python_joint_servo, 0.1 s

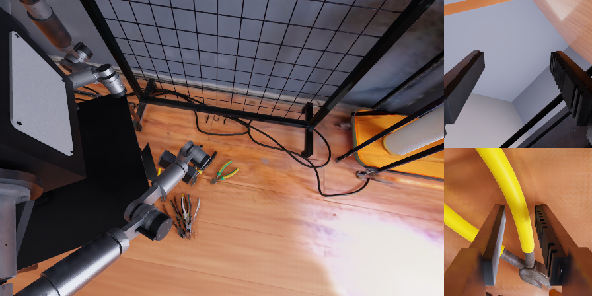R joints 133 -111 -128 -20 25 87 -8, 198 -63 18, -40 -3 -91, 60 -77 -23, 20. L joints -84 -78 -42 121 -103 -125 28, -150 205 450, -100 -5 -5, 7 -75 -66, 44. Camera 317 -353 991, 16 34 -93, 93 -36 3
right.servo_j([2.324, -1.937, -2.236, -0.352, 0.442, 1.522, -0.139])
right.gripper.move(0.020)
left.servo_j([-1.462, -1.354, -0.733, 2.114, -1.803, -2.190, 0.496])
left.gripper.move(0.044)

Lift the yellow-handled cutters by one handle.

right.servo_j([2.327, -1.939, -2.237, -0.339, 0.445, 1.513, -0.143])
right.gripper.move(0.000)
left.gripper.move(0.042)
